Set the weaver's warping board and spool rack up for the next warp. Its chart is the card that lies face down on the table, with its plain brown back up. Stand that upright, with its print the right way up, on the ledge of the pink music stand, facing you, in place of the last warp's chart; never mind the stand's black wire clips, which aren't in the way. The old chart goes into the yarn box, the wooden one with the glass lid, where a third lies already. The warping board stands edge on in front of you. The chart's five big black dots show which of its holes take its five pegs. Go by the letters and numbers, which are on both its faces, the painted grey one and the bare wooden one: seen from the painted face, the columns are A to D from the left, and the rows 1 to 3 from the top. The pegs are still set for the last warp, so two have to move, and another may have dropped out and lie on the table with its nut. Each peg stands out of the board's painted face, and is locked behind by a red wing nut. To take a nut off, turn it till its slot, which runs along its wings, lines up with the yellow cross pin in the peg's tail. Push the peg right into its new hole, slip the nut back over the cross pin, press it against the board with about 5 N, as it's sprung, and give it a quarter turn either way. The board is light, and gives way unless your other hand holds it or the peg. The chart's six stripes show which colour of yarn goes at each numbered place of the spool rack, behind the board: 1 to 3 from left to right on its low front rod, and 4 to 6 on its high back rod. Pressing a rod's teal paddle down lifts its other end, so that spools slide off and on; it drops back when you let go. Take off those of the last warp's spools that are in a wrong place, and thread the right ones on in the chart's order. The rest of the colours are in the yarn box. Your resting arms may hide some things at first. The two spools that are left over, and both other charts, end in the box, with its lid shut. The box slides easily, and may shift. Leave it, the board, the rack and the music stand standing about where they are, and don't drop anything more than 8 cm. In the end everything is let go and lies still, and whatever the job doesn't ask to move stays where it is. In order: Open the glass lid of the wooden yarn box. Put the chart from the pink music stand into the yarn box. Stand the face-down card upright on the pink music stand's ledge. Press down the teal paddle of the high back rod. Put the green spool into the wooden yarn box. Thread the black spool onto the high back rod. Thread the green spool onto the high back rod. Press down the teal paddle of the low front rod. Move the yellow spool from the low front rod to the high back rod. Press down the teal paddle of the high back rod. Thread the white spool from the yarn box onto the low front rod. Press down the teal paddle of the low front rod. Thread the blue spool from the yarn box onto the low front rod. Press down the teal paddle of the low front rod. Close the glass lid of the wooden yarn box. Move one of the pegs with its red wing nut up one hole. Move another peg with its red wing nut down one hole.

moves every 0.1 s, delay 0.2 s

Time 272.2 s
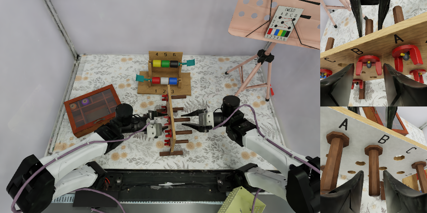C560 R526679336401515503494450586030 L513677334596520518505552415048

R499498500
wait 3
R500499500
R500498500501499501500
R500498500501500501470 L499500499500500500474
R500499500501500501470 L499500499500500500474
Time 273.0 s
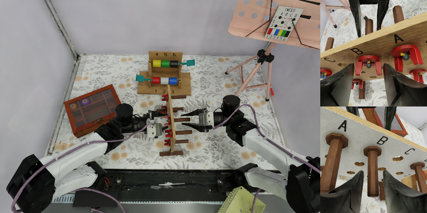C560 R526678336401515502494449586030 L513677334596520518505552415048

R500499501501500501481 L499504491484502500481
R501499501501500501486 L499508483468504500485
R501499501501500501486 L500505484458505499485
R501499502501501501486 L500502486454505499485
R501500502 L500501488453505499490
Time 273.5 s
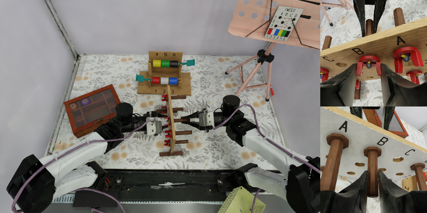C560 R526678335401515501493449586014 L513677333596521516506542409037

L500499488453505498490
L500498489453505498490
L500496490454505497490
L500494491455505497490
L501492493457505496490
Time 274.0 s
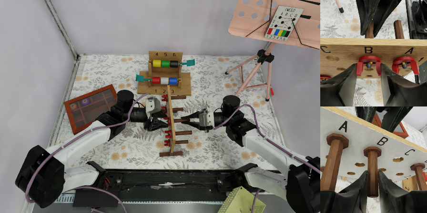C560 R526678335401514501494449586014 L513677334597523505507493400037

L501490494458505495490
L501489495458505495490
L501487496459505495490
L501486498460505494490
L501489499463505495490
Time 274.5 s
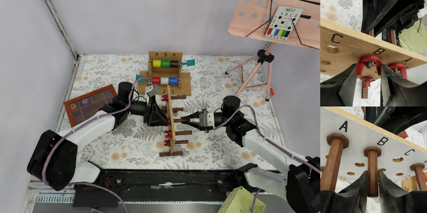C560 R526678335401514501494449586014 L513677335598520494506444417037

L500492500467504495490
L499498500476503497490
L499505499484502499490
L496505495494503500490
L494506491501504500490
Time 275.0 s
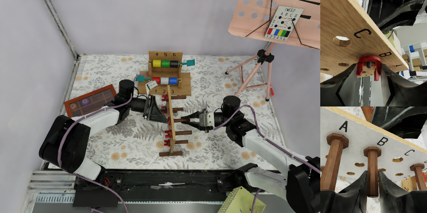C560 R526678335401514501494449586014 L512677336598512485503414449037

R500501501 L488504492503503500490
L482502493504502500490
R503504496499498499490 L480500495
R507506492499496499490 L481499496502500500490
R513508491498495498490 L487499497
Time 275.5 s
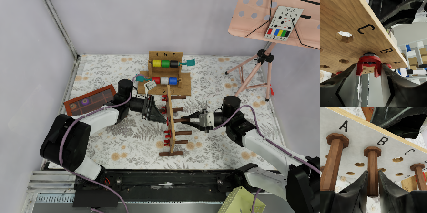C560 R526678335401514501494448585014 L510678335598511484502413450038

R517508489496495498490 L492496498503500499490
R520506492495497499490 L495495498504500499490
R520502495495498499490 L495494498504500499490
R517500498495500500490 L495494498504500498490
R512498498494500500490 L496494498505500498490
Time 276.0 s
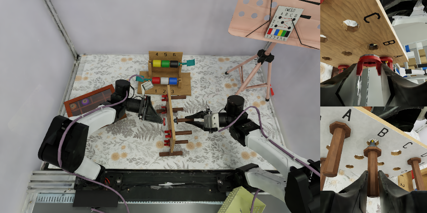C560 R531678336401514502494445583015 L507679335598513485504412452038

R505498494494498500490 L496494498505500498490
R502499492494497500490 L496495498504500498490
R500499492494496500490 L496496498504501499490
R500500492493496500490 L497499498
R500499492493497500490 L498502498
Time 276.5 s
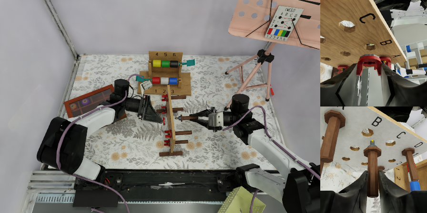C560 R534678338401514505496443582015 L507677336598512485503413450038

R500500492493497500490 L499502499
R501502492493497500490
R501503493494498500490
R501504495495499500490
R500504497496500500490
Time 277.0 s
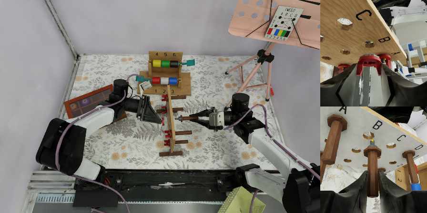C560 R534677337401514503495445583015 L506678335598512484502414448038

R500503498
R500503499 L501499501
R500503499 L501498501
R500502499 L501498502
R500502499 L501498502
